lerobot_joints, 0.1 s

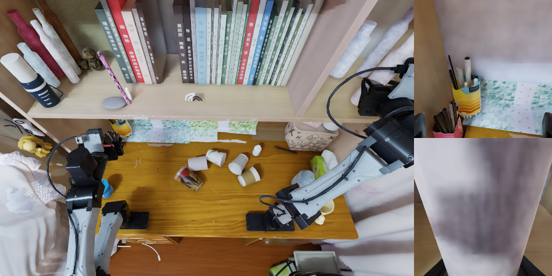R joints -62 79 133 -66 -54 -15, 230 -451 587, 99 -12 -12, -11 -99 9, 39. L joints 9 24 37 -25 0 0, 241 344 299, 97 14 -21, 14 -99 0, 86. Camera -150 -37 911, 54 0 -84, 1 -100 1
{"right_j1.pos": -61.5, "right_j2.pos": 78.8, "right_j3.pos": 132.5, "right_j4.pos": -65.5, "right_j5.pos": -54.0, "right_j6.pos": -14.6, "right_grip.pos": 40, "left_j1.pos": 8.5, "left_j2.pos": 24.4, "left_j3.pos": 37.0, "left_j4.pos": -24.8, "left_j5.pos": 0.5, "left_j6.pos": 0.2, "left_grip.pos": 88}

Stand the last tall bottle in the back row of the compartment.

{"right_j1.pos": -42.2, "right_j2.pos": 89.4, "right_j3.pos": 144.8, "right_j4.pos": -69.6, "right_j5.pos": -36.5, "right_j6.pos": -9.5, "right_grip.pos": 0, "left_j1.pos": 8.5, "left_j2.pos": 24.4, "left_j3.pos": 37.0, "left_j4.pos": -24.8, "left_j5.pos": 0.5, "left_j6.pos": 0.2, "left_grip.pos": 89}
